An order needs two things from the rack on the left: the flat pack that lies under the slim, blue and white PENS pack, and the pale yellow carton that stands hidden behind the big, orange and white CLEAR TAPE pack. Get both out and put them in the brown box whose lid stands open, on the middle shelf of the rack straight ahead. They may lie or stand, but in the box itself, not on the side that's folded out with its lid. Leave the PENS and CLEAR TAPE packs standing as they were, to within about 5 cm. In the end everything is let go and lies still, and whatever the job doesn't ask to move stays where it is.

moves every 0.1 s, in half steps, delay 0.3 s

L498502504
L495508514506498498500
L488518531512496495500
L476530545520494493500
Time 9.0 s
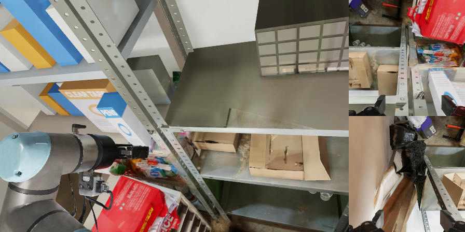C547 R599633285511588546403499525087 L422629334511586549403499524088

L465540558528490491500
L451546563533488488500
L437548563540488490500
L427548556542486490500
L420546546542486492500
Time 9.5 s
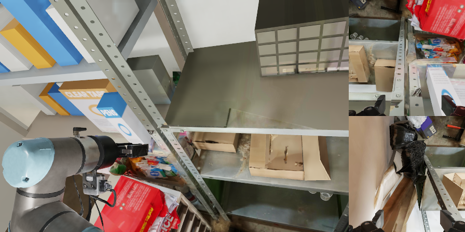C547 R599633285511588546403499525087 L420632339512582556402500522088

L422542532538488494500
L429534522532488496500
L445524511526492499500
L462516506516494499500
L478508501510496499500
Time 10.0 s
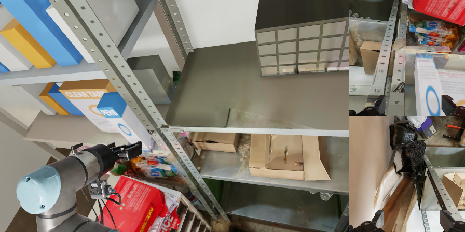C547 R599633285511588546403499525087 L409639348512569572401501515088

L488504501
L494502500
hold
hold
hold
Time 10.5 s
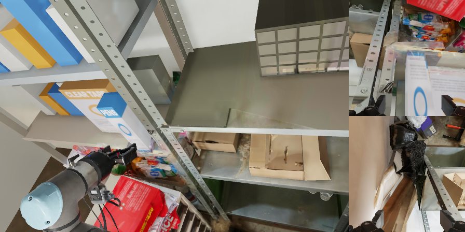C547 R599633285511588546403499525087 L404642349510562578401500512088

hold
hold
L499500510508504500493
L495500522514506497493
L494502532520508497493
L492502538524510495490
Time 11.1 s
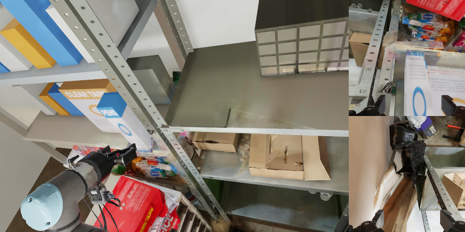C547 R599633285511588546403499525087 L403642349509561578401500512088

L492502542526510495500
L490502543528510495500
L490502545528510495500
L490502545530510494500
L492502544528510497500
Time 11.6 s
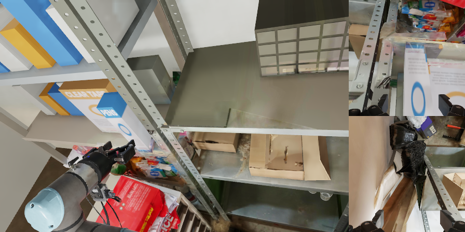C547 R599633285511588546403499525087 L402642354514553584401501516079

L494504544526508497500
L498504544520508497500
L500504544516506497500
L504504544510504497500
L506502544506502500500
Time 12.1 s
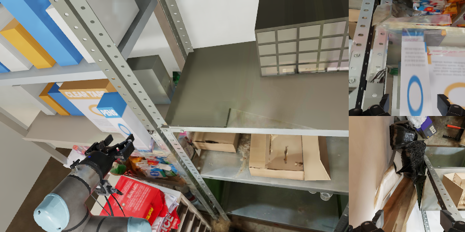C547 R599633285511588546403499525087 L401642360519540590402501521077

L508500546
L510500546
L510500546
L512502545
L510502540
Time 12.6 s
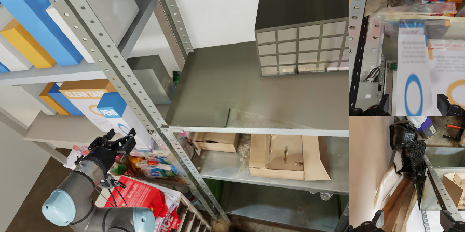C547 R599633285511588546403499525087 L401643367521535591403500522077

L510500534
L507500524500502498460
L505498516500502498460
L505498510500502500460
L502498506
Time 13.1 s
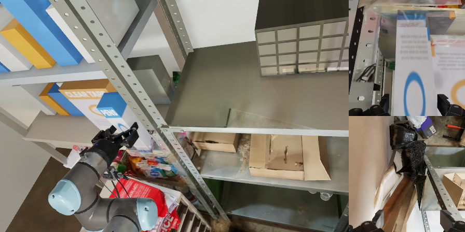C547 R599633285511588546403499525087 L403643373521535591403500522077

L502498504500500500460
L502498504500500500460
L502500504500500500460
L502500502500500500460
L498490498
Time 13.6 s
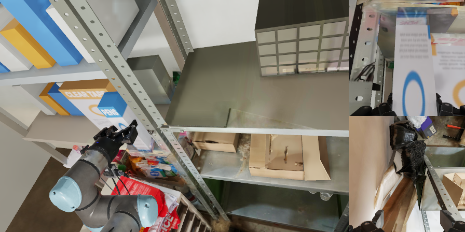C547 R599633285511588546403499525087 L403643374522535591403500523061

L496478496
L485474489
L479472485
L479480485
L477484483
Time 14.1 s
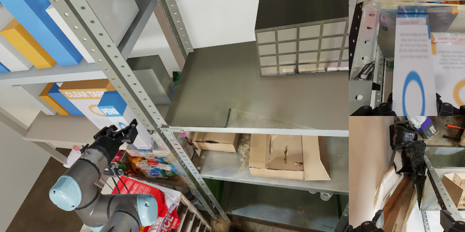C547 R599633285511588546403499525087 L403642375522535591403500523061

L475488483
L477490483
L475492483
L477492483
L477492485
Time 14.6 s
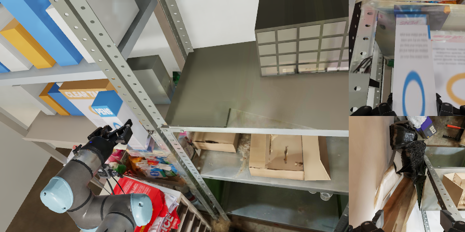C547 R599633285511588546403499525087 L400639373522535591403500523061

L479492485
L477486485
L475480483
L473474483
L473468483
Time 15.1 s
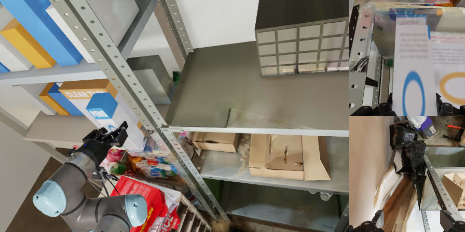C547 R599633285511588546403499525087 L397638371522535591403500523061

L479474487
L485482491
L492488494
L496494496
L498496496
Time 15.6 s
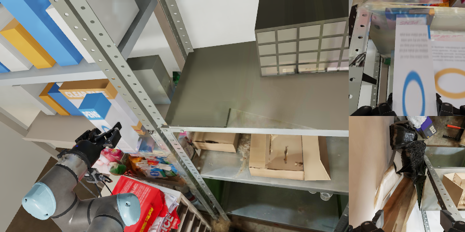C547 R599633285511588546403499525087 L393635368522535591403500523061

L498498498
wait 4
L479496515500496500490
L419486552500490498490
L327478597500480498490
L227480631500472498490
L256486609500474498490
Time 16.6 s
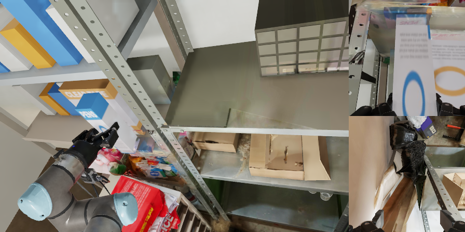C547 R599633285511588546403499525087 L392633368521535591403500523061

L312494578498482498490
L271506566498478498490
L241516556500478498490
L278516542500480498490
L299520529500484498490
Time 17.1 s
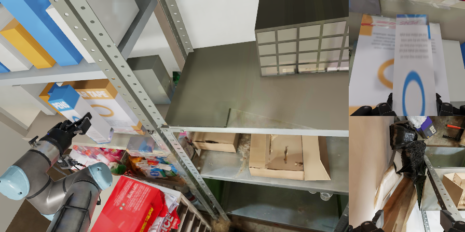C547 R599633285511588546403499525087 L362630383511535593401501511061

L367516515500490498490
L418512508500494498490
L456508504
L478506503
L490506503
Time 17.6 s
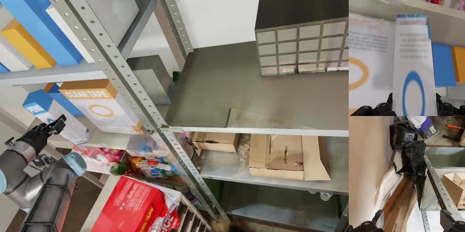C547 R599633285511588546403499525087 L331632389503535594400502502061

L496504502
hold
hold
hold
hold
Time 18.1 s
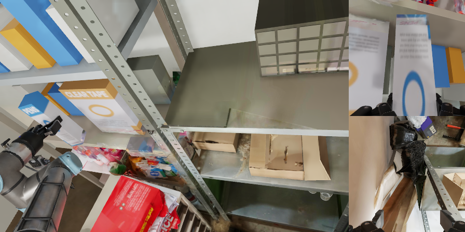C547 R599633285511588546403499525087 L327633390502535594400502501061

hold
L494498504
L471496524500494500490
L439494549500490502490
L398492578498484502490
L359492604498478502490
L324496624498472502490
L297504635498468502490
L279512640500464502490
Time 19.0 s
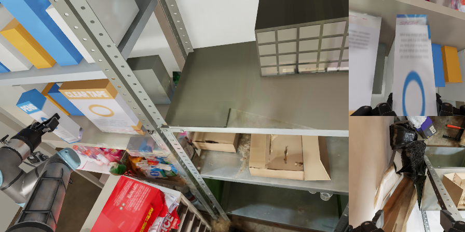C547 R599633285511588546403499525087 L321632395499535594400502498061

L325514606500472502490
L321522600500472502490
L321530592500470500490
L312538588500468500490
L312544580500468500490
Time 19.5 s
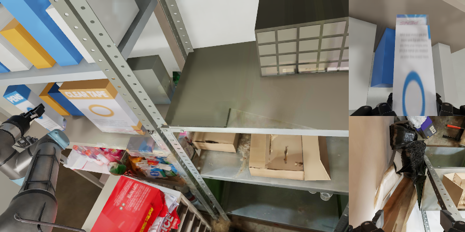C547 R599633285511588546403499525087 L293633414484535592402501482061

L329546567500470502490
L356542550500476502490
L394534534500482502490
L431522520500488500490
L458514510500494500490
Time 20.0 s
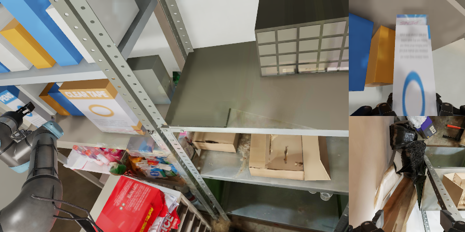C547 R599633285511588546403499525087 L268637426471535589405501468061

L478508505
L488504501
L494502500
L496502498
hold
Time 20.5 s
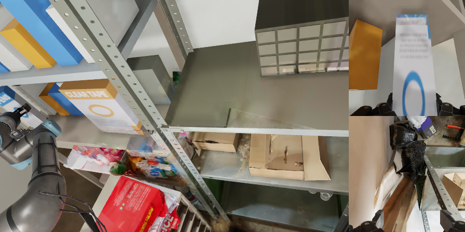C547 R599633285511588546403499525087 L256641431464535587408500461061

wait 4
L498504504
L494508508
L493510510
L491510513
L491510511
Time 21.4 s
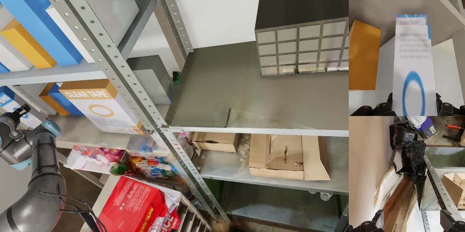C547 R599633285511588546403499525087 L255642431464535586408500461061

L493510510
L493510510
L492510508
L494508508
L494508506
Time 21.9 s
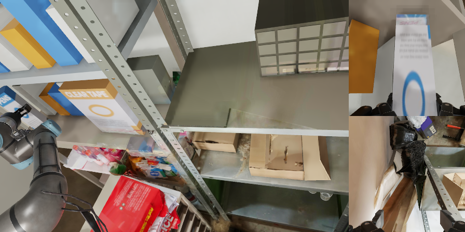C547 R599633285511588546403499525087 L254643432464535586408500461061

L496506506
L496506504
L498506504
L498508502
L498508502
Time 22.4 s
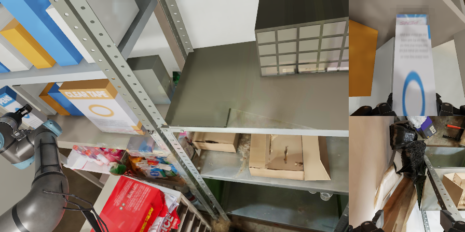C547 R599633285511588546403499525087 L253645433464535586408500461061

L498508502
L498506502
L498506502
L498506502
L500506502
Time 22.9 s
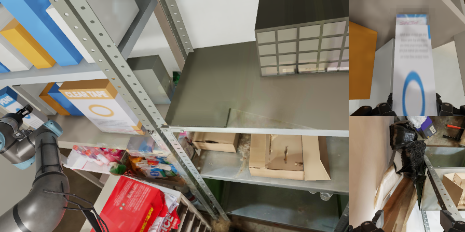C547 R599633285511588546403499525087 L252646434464535586408500461061

L500506502
L500504502
L500504500
hold
hold
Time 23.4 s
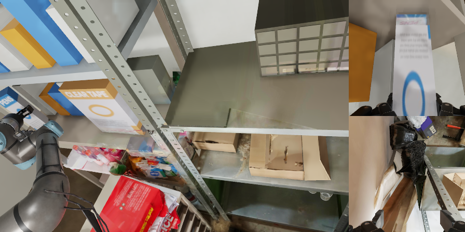C547 R599633285511588546403499525087 L252647434464535586408500461061

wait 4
L500500500500500500527
L500500500500500500527
L500498500500500500527
L500498500500500500527
L500498500500500500521
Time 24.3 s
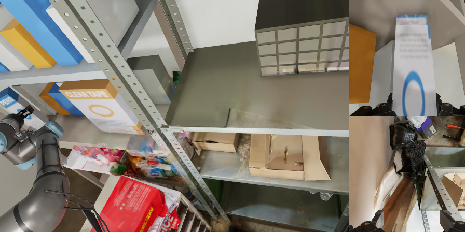C547 R599633285511588546403499525087 L252647434464535587408500461061

L500498500500500500505
hold
hold
L504500494500500502500
L513500475498506508500
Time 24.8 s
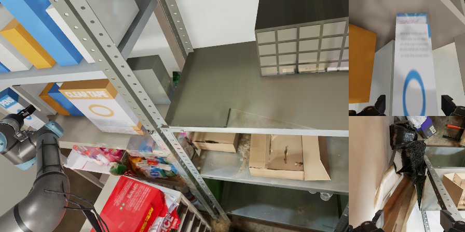C547 R599633285511588546403499525087 L252647434464535587408500461087

L527502446495512514500
L545502411493522524500
L566506378490528533500
L584510351490534539500
L599514334490534541500
L607516332490534541500
L602516344492530536500
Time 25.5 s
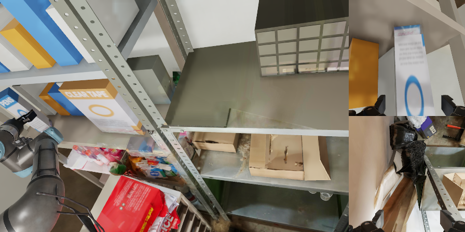C547 R599633285511588546403499525087 L257648425467534588405491469087

L584512377494524528500
L558508417497516518500
L535504450499510510500
L519502473500504506500
L509500485
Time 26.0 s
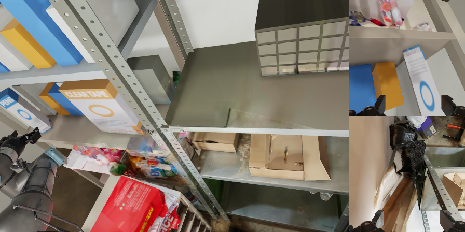C547 R599633285511588546403499525087 L271650402476533591405471485087

L506498492
L504498496
hold
hold
hold
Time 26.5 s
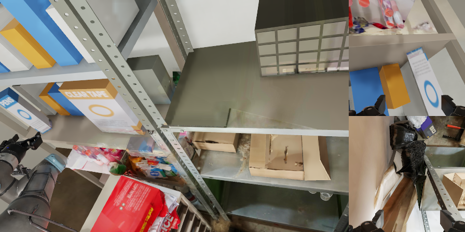C547 R599633285511588546403499525087 L274651398477533592406468488087

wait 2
L516500505498504502500
L567498516495510510500
L642496526491522521500
L728498532486534533500
L702498525488530529500
L761500514486540539500
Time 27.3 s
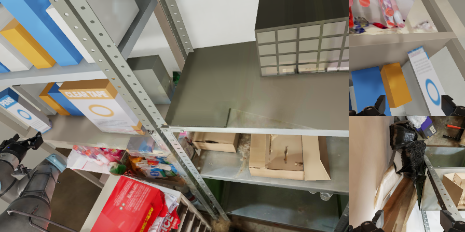C547 R599633285511588546403499525087 L277651398478533592406466490087

L810508491485548549500
L758508486488542541500
L798518460489550551500
L718518462492538536500
L755528432492546546500
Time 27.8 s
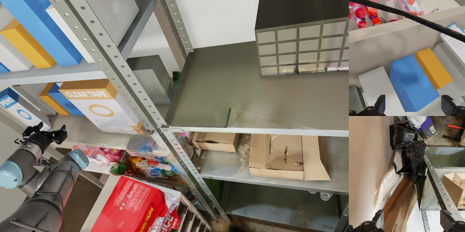C547 R599633285511588546403499525087 L313650401489536592414450509087

L773540403493552552500
L722536414494544542500
L727544394494548546500
L706550383496546546500
L686552382498544544500
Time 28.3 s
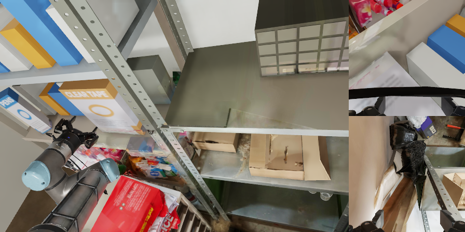C547 R599633285511588546403499525087 L352653394502540592433432531087

L647544398498536536500
L596532429499524524500
L556520457499514514500
L529512476500508508500
L513506489
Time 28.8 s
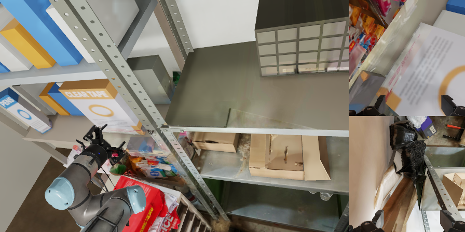C547 R599633285511588546403499525087 L382660378513543589459420545087

L506504496
L504502498
hold
hold
hold
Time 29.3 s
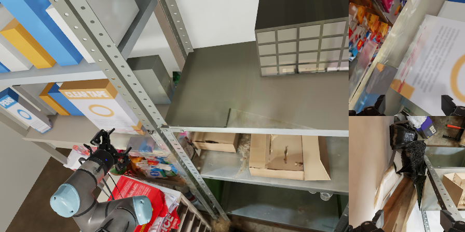C547 R599633285511588546403499525087 L388662374515544589465419546087

hold
hold
L508504506499504510468
L519508511499508520468
L529512514500514528468
L535512518500516534490
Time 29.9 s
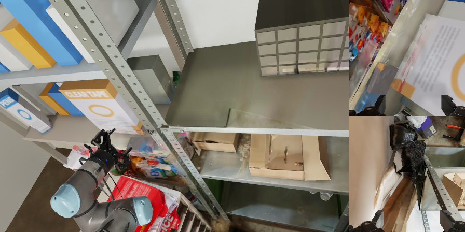C547 R599633285511588546403499525087 L388662373516544589466418546087

L539514518502518538484
L541516520500518540500
L541516520500518540500
L543518520500518540500
L541516520500518540500
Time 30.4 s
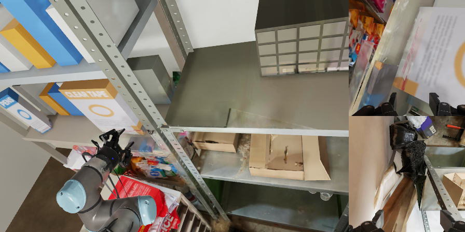C547 R599633285511588546403499525087 L392663375515546588481415548055

L541516522500518538500
L538516528502516534500
L534514532502512528500
L528512539501508520500
L522510541501506512500
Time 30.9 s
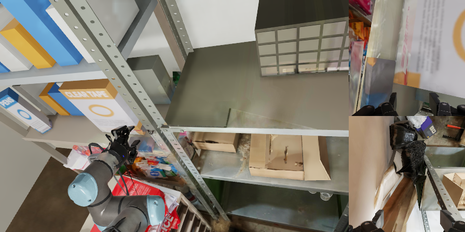C547 R599633285511588546403499525087 L398666378513549586503413549055

L518508545500504508500
L516506545
L515506547
L515506547
L513506547
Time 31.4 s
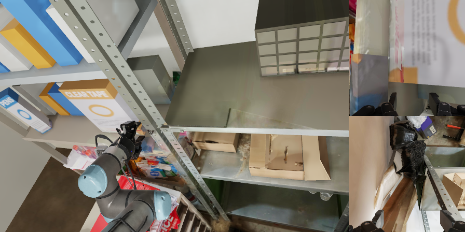C547 R599633285511588546403499525087 L402668384512549586514413548055

L513506549
L502506546
L492504542
L480504533
L467502526
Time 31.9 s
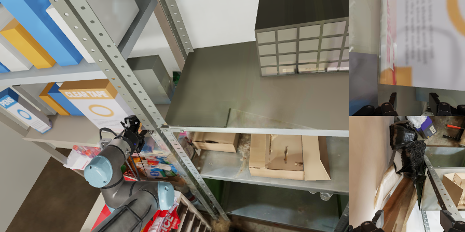C547 R599633285511588546403499525087 L404668391512550586515413548055

L461502522
L455500518
L457500516
L455502514
L455502514
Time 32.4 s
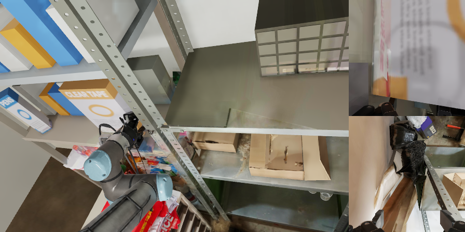C547 R599633285511588546403499525087 L402669396513549586515413548055

L453502515
L453502515
L453502515
L453502515
L451502517
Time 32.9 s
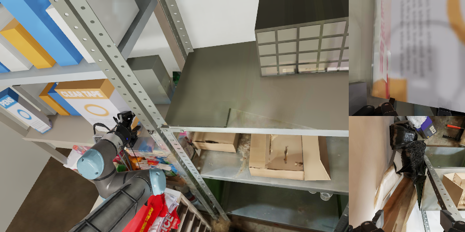C547 R599633285511588546403499525087 L395669398513549586515413547055

L453502517
L451502517
L451502515
L451502515
L451500515
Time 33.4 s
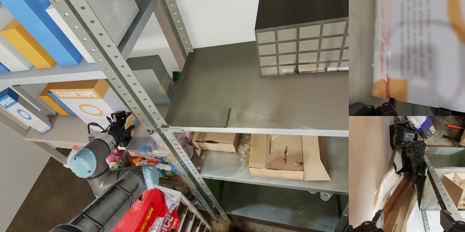C547 R599633285511588546403499525087 L388669400513549586515413547055

L451500515
L451500515
L451502515
L453502515
L453502517
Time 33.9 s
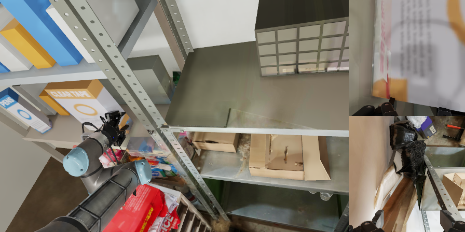C547 R599633285511588546403499525087 L381669402513549586515413547055

L451502517
L451502517
L451502515
L451502515
L451502515
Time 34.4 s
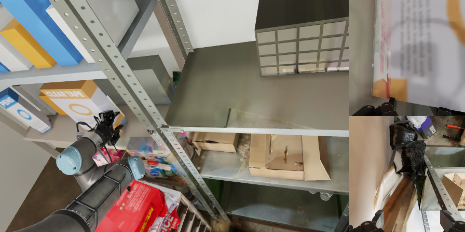C547 R599633285511588546403499525087 L374669404513549586515413547055

L451502515
L451502515
L451502515
L451502515
L451502515
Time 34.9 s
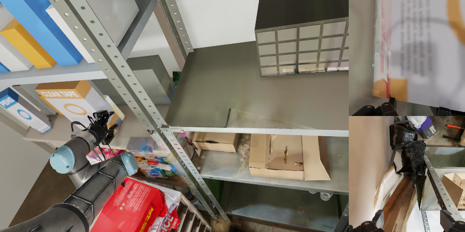C547 R599633285511588546403499525087 L367669407513549586515413547055

L451502515
L451502515
L451502515
L451502515
L451502515
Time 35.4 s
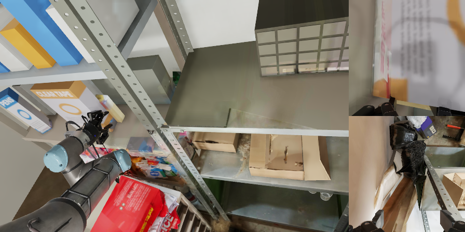C547 R599633285511588546403499525087 L361669409513549586515413547055

L451502515
L451502515
L451502515
L451502515
L451502515
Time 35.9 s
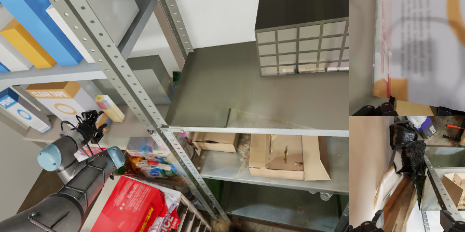C547 R599633285511588546403499525087 L353669411513549586515413547055

L451502515
L451502515
L451502515
L470500504
L489496491
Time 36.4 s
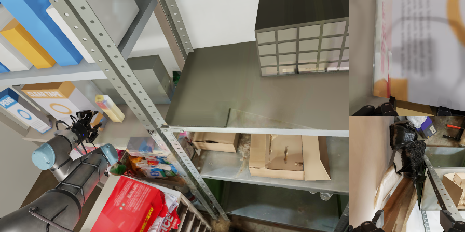C547 R599633285511588546403499525087 L346669413513549586515413547055

L505494480498498500500
L517492473496498500500
L517492475
L517490475490500501532
L515490475484500503532
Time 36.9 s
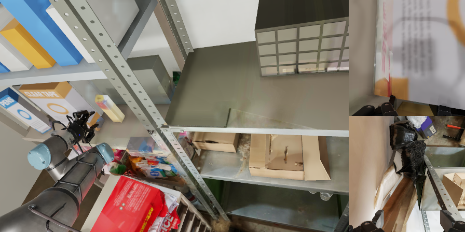C547 R599633285511588546403499525087 L342668413512550586515413548055

L513490475482500505532
L513490475478500505532
L513490475478500505517
L511490477476500505500
L509488479478500505500
